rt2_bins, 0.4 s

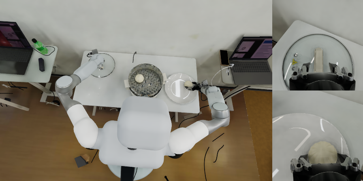R 578 -490 29, 52 38 -77, 58 -81 -1, 81. L 705 386 112, 45 21 -87, 43 -90 0, 55. Camera -18 -8 1359, 35 2 -94, 8 -100 1

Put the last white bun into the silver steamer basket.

0 128 127 129 127 127 128 181 128 128 128 128 128 128 96
